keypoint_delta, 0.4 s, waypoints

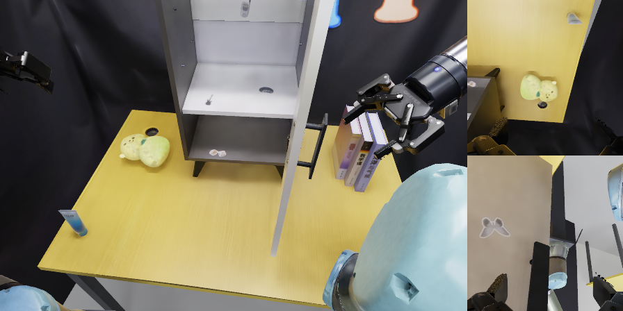R 220 357 379, -76 61 -23, 33 6 -94, 88. L -409 328 498, 2 88 47, -100 0 4, 88. Camera 896, 0 73 69, 100 1 0

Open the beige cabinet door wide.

R505497502499500499499499499 L500500500496500500504500500
